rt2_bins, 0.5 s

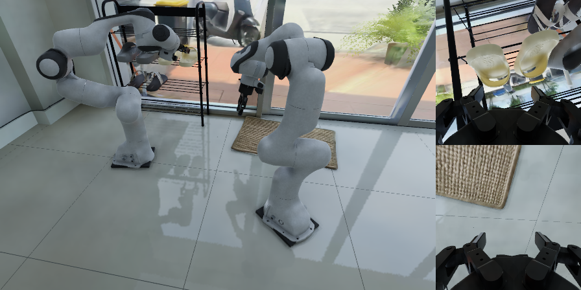R 351 -31 239, -31 12 -94, -86 -47 22, 85. L 382 363 515, 82 37 -43, -27 93 27, 85. Camera -754 -495 894, 71 38 -59, 48 -88 0

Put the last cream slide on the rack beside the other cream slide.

0 128 128 128 128 128 128 0 128 128 129 128 127 128 0
